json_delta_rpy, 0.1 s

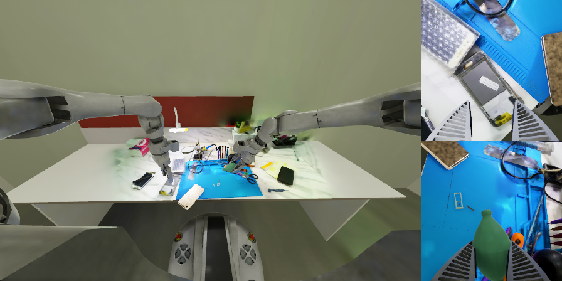R 324 -102 88, 22 42 -88, 96 9 28, 48. L 248 269 81, 2 -1 -100, -71 -71 -1, 62. Base. Camera -236 25 592, 87 1 -50, 1 -100 0

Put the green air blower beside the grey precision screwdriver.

{"right": {"position": {"x": 1.6, "y": -13.9, "z": 3.3}, "rotation": {"roll": 0.1, "pitch": -0.4, "yaw": -0.8}, "grip": 0.32}, "left": {"position": {"x": -4.9, "y": -12.3, "z": 0.2}, "rotation": {"roll": 0.2, "pitch": 0.3, "yaw": 1.1}, "grip": 0.59}}
